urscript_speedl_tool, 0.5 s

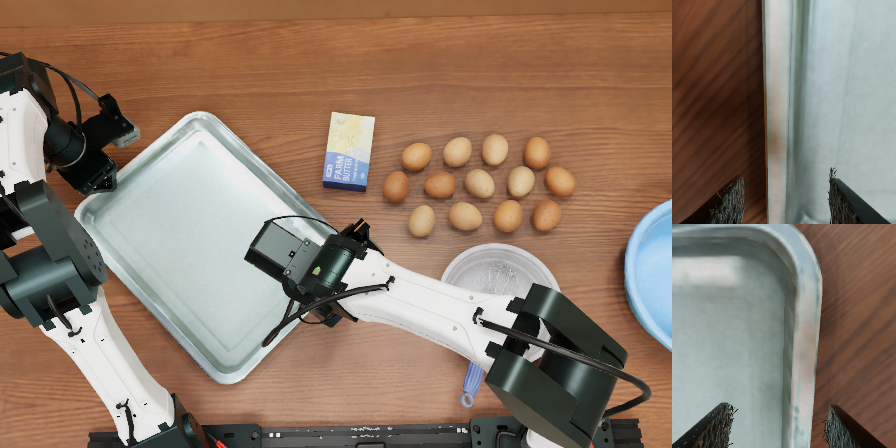R -36 835 199, -10 97 21, 70 22 -68, 41. L -387 843 380, 9 100 2, 71 -5 -70, 41. Camera 898, -1 94 34, 100 1 0

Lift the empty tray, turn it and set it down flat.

speedl(in_tool([-0.006, 0.004, 0.036, -0.01, -0.01, 0.00]), a=5) # right
rq_move(147) # right
speedl(in_tool([-0.007, -0.004, 0.035, 0.00, 0.00, 0.00]), a=5) # left
rq_move(146) # left
